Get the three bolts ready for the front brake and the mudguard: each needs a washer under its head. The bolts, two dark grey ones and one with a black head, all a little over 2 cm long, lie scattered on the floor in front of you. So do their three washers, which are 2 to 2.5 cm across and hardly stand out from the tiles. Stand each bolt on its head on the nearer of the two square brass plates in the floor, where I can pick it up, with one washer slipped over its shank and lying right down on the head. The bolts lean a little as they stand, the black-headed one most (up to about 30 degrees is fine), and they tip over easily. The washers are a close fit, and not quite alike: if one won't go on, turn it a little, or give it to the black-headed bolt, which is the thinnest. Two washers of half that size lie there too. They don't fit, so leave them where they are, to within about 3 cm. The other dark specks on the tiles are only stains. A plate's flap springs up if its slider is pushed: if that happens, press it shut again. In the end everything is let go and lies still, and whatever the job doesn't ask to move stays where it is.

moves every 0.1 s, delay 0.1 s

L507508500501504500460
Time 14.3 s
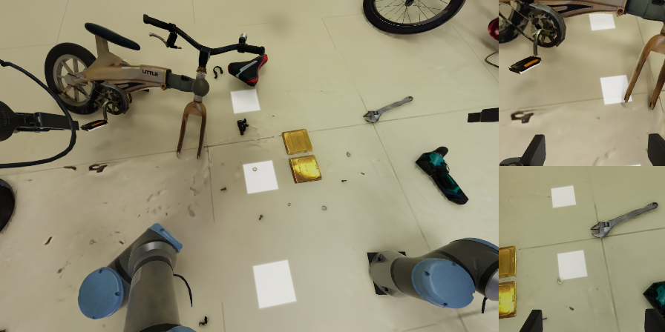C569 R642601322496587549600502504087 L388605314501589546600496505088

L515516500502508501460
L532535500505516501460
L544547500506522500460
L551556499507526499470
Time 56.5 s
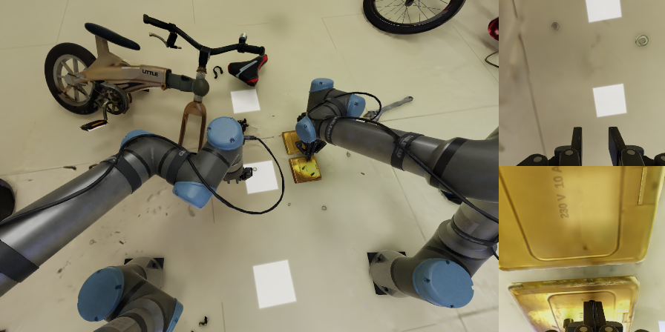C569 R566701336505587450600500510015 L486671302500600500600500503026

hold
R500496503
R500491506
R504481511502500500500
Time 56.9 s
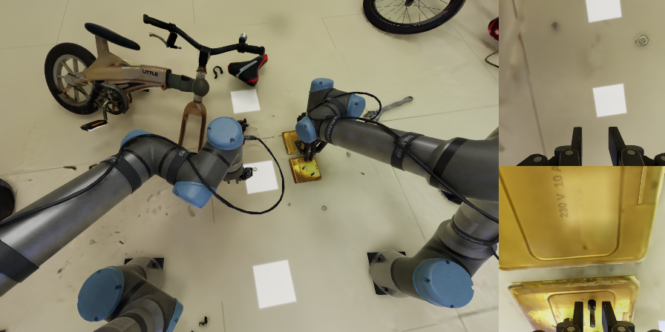C569 R566700337505587450600500510019 L486671302500600500600500503026

R508475513
R530474513510500501512
R548477511517500502512
R567486508525499503511
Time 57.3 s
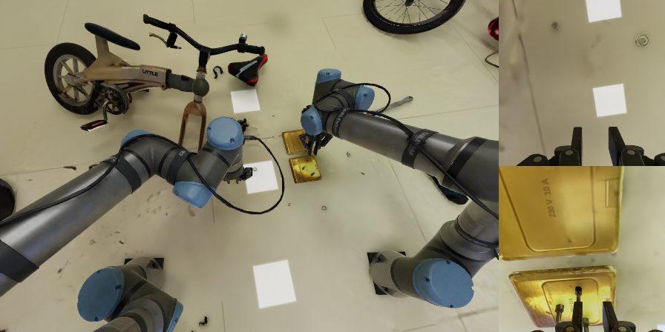C569 R575693341504591459600500510031 L486671302500600500600500503026

R571493507528499503500
R572505506526499503500
R569511505524500503500
R555521504515500502500
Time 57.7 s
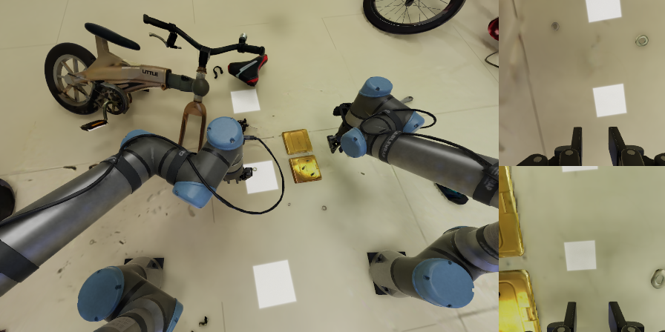C569 R600693343501600490599500511031 L486671302500600500600500503026

R545526503510500501500
R529524503504500500500
R523519501
R511509501
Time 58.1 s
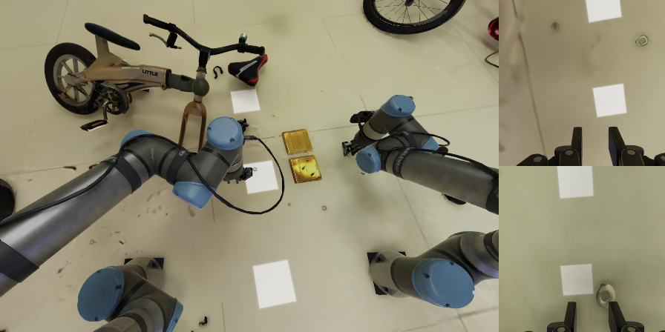C569 R613701344500600499599500511031 L486671302500600500600500503026

R505504501
hold
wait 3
R501502504500504500493
R502506508500507500493
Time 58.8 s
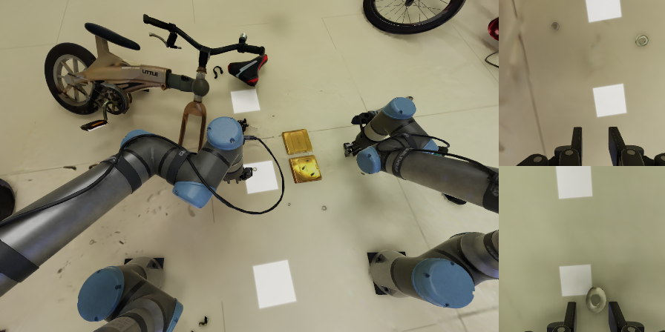C569 R614703344500600500599500510031 L486671302500600500600500503026

R503507507500507500493
R502505504500504500500
R501503501
R500502500
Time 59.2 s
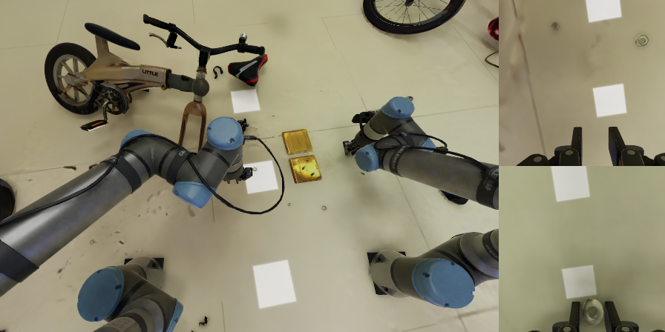C569 R615705346500600500600500503024 L486671302500600500600500503026

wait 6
R500501500
R500502500
R500502500
hold
hold
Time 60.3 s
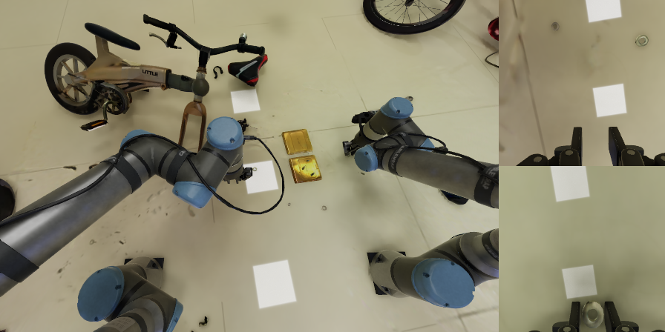C569 R615705346500600499600500503024 L486671302500600500600500503026

hold
hold
hold
R500501499
R500502500
hold
hold
R500500500
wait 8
R500498500
R500497500
R500498500
R500500500
hold
hold
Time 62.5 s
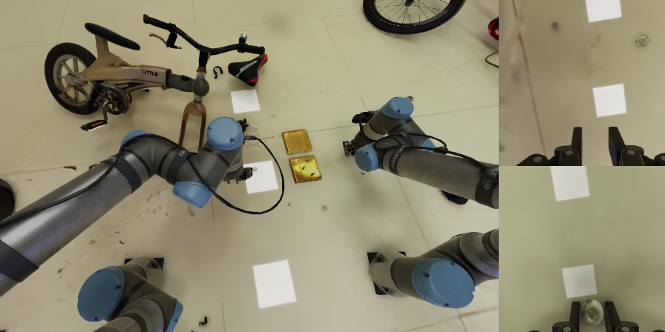C569 R615705346500600500600500503024 L486671302500600500600500503026

R500501499500500500495
R500501499500500500495
hold
hold
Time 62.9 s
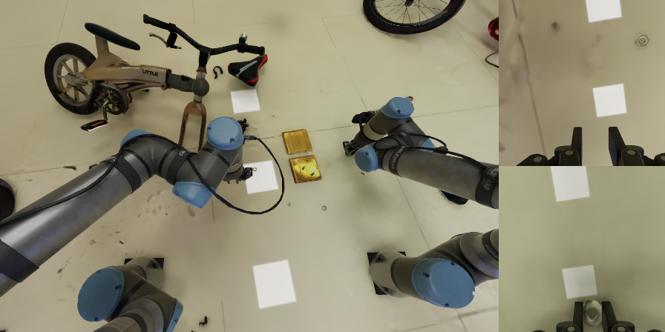C569 R615705346500600500600500503019 L486671302500600500600500503026

R500501500500500500491
R500501500500500500491
R500500500500500500491
hold
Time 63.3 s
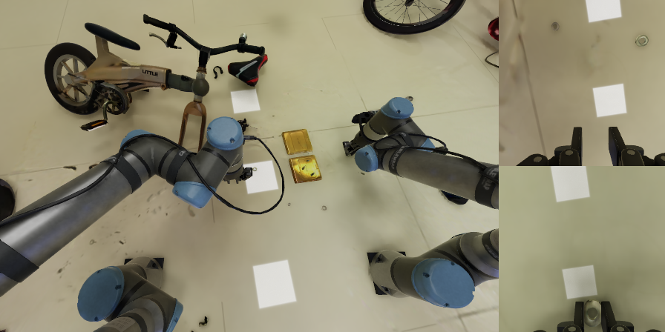C569 R615705346500600500600500503018 L486671302500600500600500503026

R500494499
R500488499
R496480498501493500490
R492476498503487500490
R482480492506471501490
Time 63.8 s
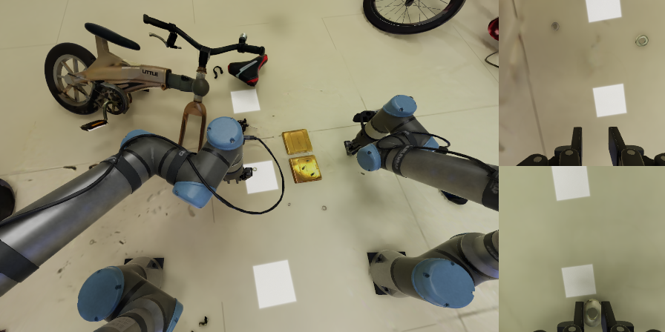C569 R614700345500600501599500511018 L486671302500600500600500503026

R476486487508461502490
R470492484508452504490
R470492484508451505490
R470493483507452506490
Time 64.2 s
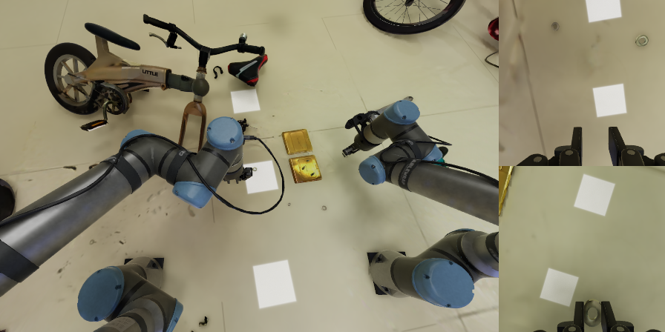C569 R604696340493599508580501560018 L486671302500600500600500503026

R471493484506454507490
R470493484505454507490
R469493483504452508490
R468493481503450509490
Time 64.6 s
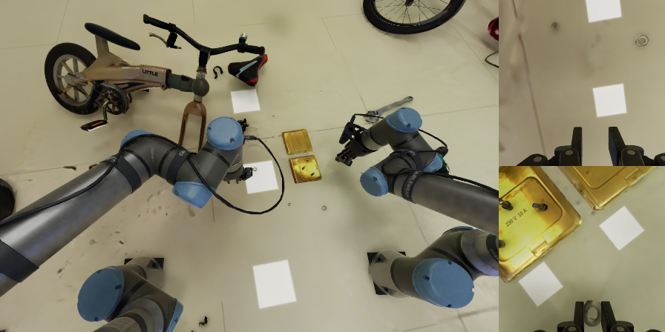C569 R593694334479598507532500595018 L486671302500600500600500503026

R468493482501450510490
R469495483500455509490
R470498483499461507490
R473503484500476504490
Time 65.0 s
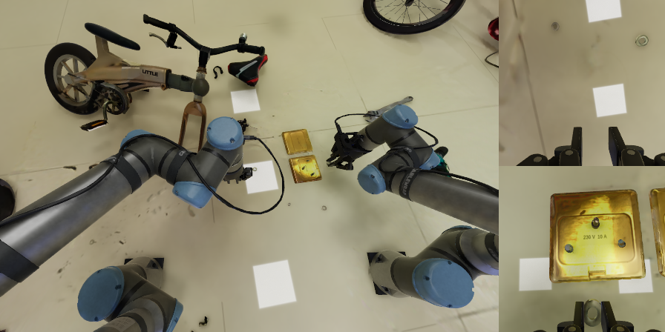C569 R582692327469595491475501597018 L486671302500600500600500503026

R475507487500487502490
R482508491500497501490
R487507493
R494503496
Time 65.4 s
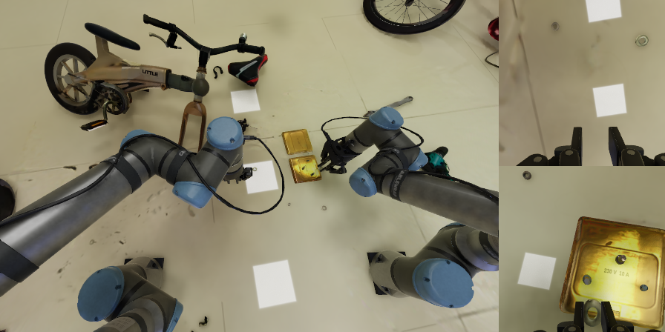C569 R575695323468594488464500593018 L486671302500600500600500503026

R497501498
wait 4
R497501499
R494501497
R490502494
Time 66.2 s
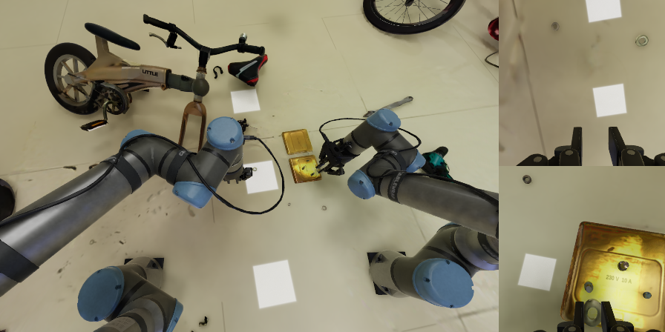C569 R573695322468594488464500593018 L486671302500600500600500503026

R489504493
R491504495
R494503497
R498502499
